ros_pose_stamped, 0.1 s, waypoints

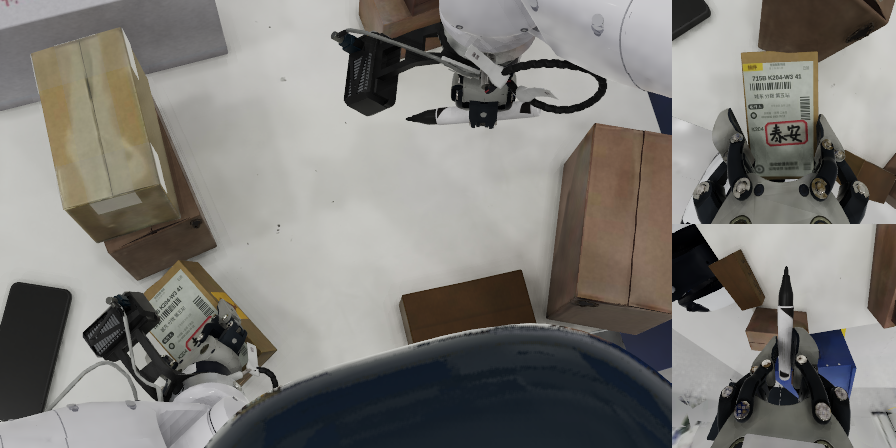R 475 -205 285, -10 -10 -99, 93 -37 -5, 16. L 377 130 95, 64 3 -77, 41 -86 30, 91. Camera 189 22 1045, 27 -8 -96, -27 -96 0
right_pose: {position: {x: 0.4749, y: -0.2047, z: 0.2853}, orientation: {x: 0.824, y: 0.562, z: -0.067, w: 0.013}}
right_gripper: {position: 0.0162}
left_pose: {position: {x: 0.3768, y: 0.1302, z: 0.0945}, orientation: {x: 0.907, y: 0.252, z: 0.330, w: 0.073}}
left_gripper: {position: 0.0907}

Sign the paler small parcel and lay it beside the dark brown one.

right_pose: {position: {x: 0.4748, y: -0.2042, z: 0.2860}, orientation: {x: 0.824, y: 0.563, z: -0.068, w: 0.013}}
right_gripper: {position: 0.0000}
left_pose: {position: {x: 0.3702, y: 0.1029, z: 0.1189}, orientation: {x: 0.850, y: 0.389, z: 0.309, w: 0.172}}
left_gripper: {position: 0.0650}
